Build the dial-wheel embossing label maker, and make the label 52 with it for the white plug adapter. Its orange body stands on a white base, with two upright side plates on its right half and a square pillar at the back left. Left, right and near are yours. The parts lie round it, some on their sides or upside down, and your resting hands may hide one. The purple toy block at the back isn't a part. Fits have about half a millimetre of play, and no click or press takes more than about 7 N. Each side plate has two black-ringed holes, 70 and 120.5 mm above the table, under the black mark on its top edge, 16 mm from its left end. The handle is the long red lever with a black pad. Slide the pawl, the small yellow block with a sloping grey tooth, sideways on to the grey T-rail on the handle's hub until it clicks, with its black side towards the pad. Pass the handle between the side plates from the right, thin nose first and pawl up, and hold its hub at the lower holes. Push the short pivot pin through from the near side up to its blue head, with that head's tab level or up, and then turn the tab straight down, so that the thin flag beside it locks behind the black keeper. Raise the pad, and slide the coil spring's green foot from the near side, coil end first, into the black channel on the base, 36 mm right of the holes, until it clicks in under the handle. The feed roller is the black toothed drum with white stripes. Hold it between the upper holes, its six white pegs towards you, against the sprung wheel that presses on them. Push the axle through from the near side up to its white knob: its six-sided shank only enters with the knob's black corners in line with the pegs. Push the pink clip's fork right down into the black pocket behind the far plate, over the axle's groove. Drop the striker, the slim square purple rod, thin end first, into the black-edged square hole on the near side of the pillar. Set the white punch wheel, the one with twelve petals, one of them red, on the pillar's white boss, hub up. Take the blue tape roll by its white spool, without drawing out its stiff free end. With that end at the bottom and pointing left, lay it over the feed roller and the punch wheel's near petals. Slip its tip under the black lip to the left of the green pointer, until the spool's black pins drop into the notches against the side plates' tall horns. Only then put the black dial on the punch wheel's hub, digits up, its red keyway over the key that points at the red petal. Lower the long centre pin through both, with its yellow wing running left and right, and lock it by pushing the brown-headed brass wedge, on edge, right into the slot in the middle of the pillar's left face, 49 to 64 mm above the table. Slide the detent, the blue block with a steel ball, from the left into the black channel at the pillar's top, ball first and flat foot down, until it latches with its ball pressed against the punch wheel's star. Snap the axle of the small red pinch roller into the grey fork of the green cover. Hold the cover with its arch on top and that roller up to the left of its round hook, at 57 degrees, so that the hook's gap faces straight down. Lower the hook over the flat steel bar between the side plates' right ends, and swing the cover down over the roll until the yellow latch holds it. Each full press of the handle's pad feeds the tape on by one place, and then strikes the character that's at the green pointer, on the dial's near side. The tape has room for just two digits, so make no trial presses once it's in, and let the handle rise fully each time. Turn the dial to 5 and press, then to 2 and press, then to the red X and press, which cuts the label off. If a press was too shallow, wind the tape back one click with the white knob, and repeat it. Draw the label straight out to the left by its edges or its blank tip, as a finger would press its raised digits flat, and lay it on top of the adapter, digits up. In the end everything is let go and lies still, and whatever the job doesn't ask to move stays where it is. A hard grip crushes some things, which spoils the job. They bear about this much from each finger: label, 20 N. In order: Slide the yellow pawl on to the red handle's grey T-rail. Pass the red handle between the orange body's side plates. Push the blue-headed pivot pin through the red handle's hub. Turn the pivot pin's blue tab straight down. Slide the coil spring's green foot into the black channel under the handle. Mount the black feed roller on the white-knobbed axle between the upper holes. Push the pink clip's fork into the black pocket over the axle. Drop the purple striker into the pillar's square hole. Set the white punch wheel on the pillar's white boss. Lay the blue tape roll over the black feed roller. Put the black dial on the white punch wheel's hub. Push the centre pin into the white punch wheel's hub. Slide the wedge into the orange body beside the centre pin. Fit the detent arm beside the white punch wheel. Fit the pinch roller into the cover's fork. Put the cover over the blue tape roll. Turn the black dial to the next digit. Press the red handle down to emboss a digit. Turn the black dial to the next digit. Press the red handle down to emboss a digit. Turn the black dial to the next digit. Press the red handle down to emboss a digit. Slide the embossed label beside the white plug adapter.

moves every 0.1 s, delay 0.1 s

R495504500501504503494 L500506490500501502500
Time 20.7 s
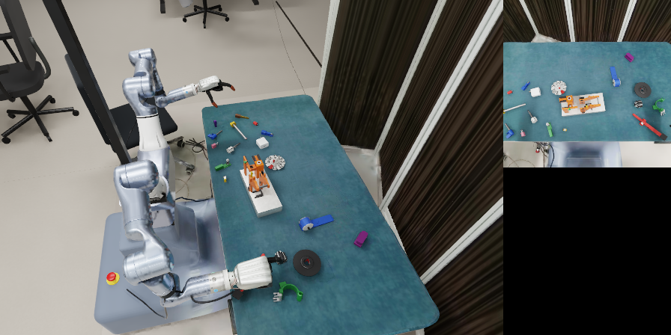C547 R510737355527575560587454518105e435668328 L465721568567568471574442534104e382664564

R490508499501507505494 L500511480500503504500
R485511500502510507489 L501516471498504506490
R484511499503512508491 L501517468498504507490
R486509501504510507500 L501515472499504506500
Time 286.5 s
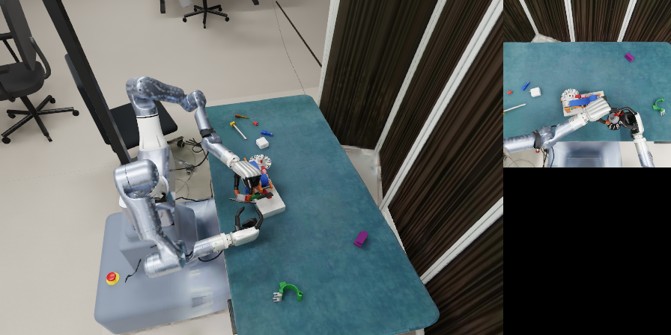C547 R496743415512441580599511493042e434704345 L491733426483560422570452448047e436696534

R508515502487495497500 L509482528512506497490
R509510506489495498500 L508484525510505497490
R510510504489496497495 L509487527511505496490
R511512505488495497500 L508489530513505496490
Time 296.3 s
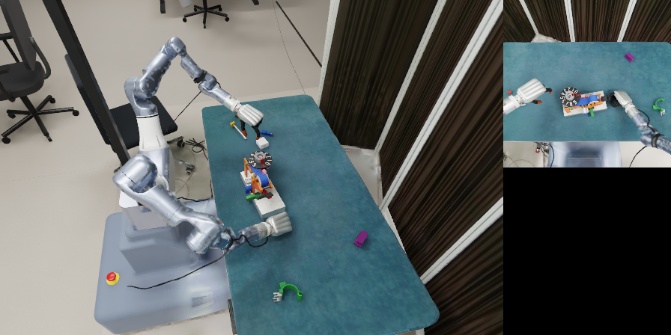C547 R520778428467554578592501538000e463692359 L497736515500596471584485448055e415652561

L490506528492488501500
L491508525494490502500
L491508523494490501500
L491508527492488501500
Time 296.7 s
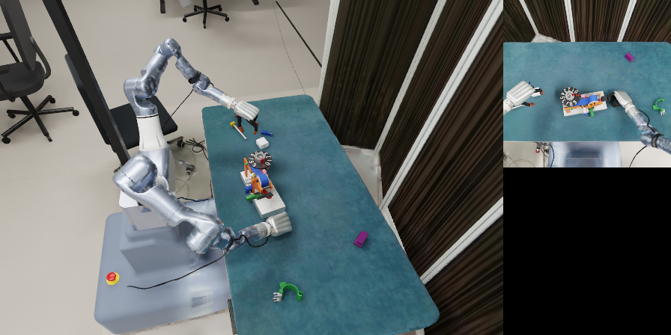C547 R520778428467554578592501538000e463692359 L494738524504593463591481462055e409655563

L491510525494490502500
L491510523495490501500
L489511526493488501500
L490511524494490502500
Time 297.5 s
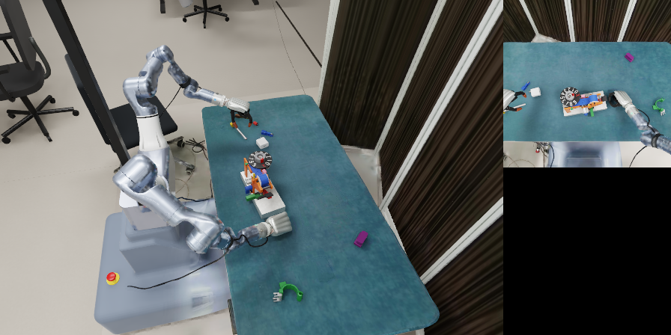C547 R520778428467554578592501538000e463692359 L486748546513585449598482495055e399664565

L489514526493488501500
L489514524494490502500
L490513523494490502500
L489515526494489501500
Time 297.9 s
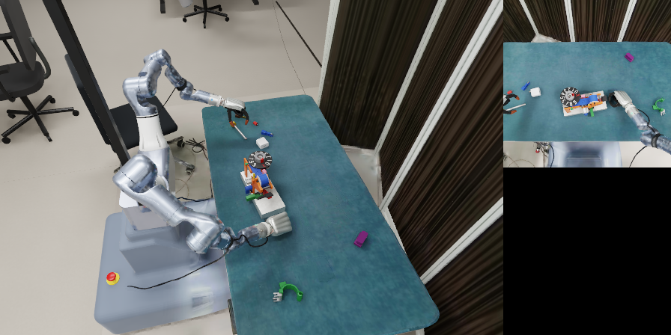C547 R520778428467554578592501538000e463692359 L483752555519581444598484510055e396668565

L489514523494490501500
L490514522494490502500
L489515526493489502500
L489514524495490502500
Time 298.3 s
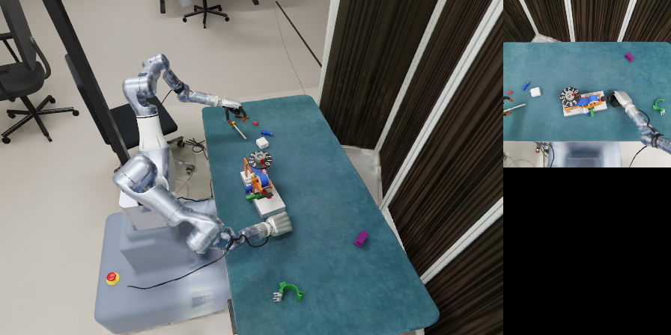C547 R520778428467554578592501538000e463692359 L479758567528575440595488529055e394673564

L489515522495490501495
L489515525493488501495
L489514523495490502500e501510498
L491512519495492502500e503509498
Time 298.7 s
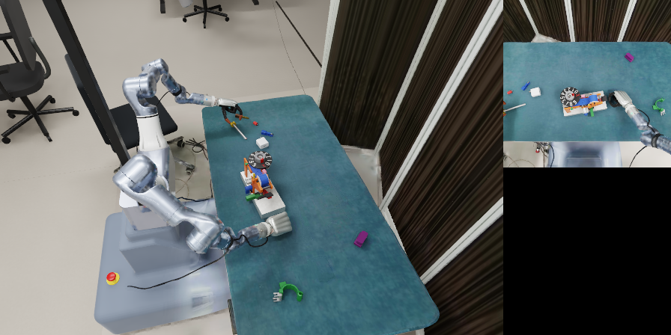C547 R520778428467554578592501538000e463692359 L474764577535571439590493544052e393678563

L494511517495493501500
L494510516496494501500
L494509511497495501500
L496506507499497501500
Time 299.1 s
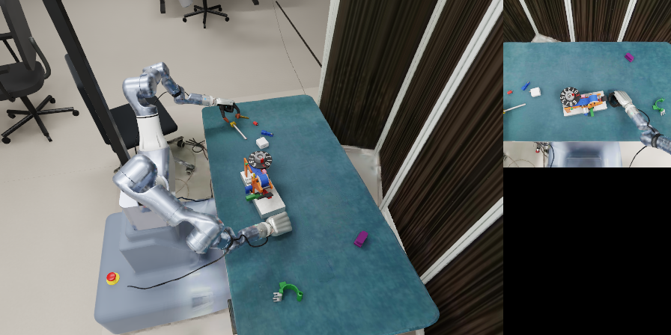C547 R520778428467554578592501538000e463692359 L472767583540567438586497552052e393681562

L496505506498497501500
L496505507498497501500
L496506506499497501500
L497505505499497500500
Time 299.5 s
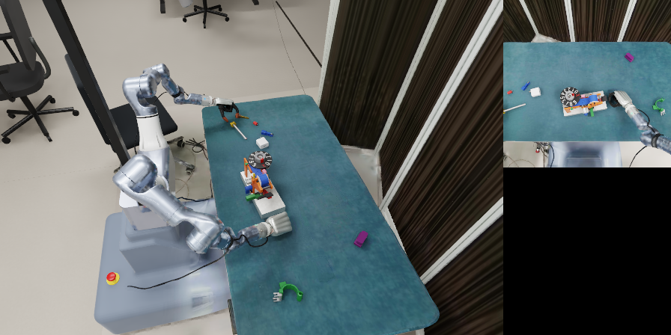C547 R520778428467554578592501538000e463692359 L471768586542566438583499555052e393682562

L497504506498497500500
L497504506498498501500
L497504504
L499503500
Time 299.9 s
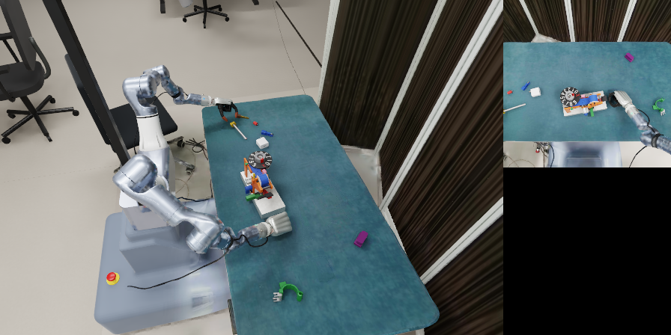C547 R520778428467554578592501538000e463692359 L469770589544565438581501559052e393684561

L500502498
L500501498
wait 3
L501507498
L502512497
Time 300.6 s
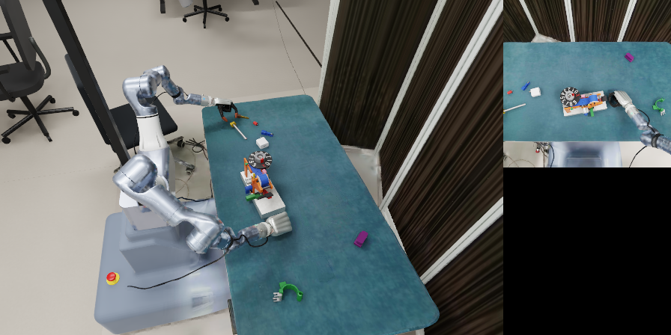C547 R520778428467554578592501538000e463692359 L469771588544565438581501558052e394685561

L502510496
L502507497
L502506498
L502507497
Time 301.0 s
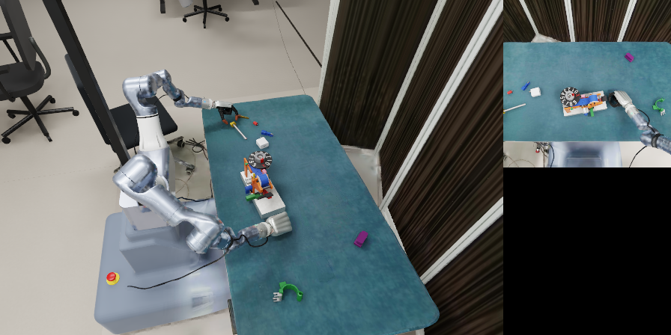C547 R520778428467554578592501538000e463692359 L470775587544565438581501558052e395688559

L502506497
L502506498
L502506498
L502504498
